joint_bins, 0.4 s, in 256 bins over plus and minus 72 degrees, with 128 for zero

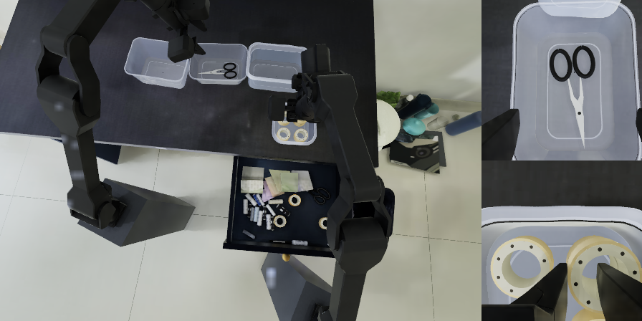R joints 31 142 129 -64 2 8, 464 -42 46, 21 9 -97, 38 -92 0, 16. L joints 3 132 129 -74 25 67, 498 267 144, 24 -42 -88, -91 -41 -6, 63. Camera 148 -13 675, 20 10 -98, 44 -90 0

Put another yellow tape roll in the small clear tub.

128 123 123 130 129 128 56 128 128 128 128 128 128 188
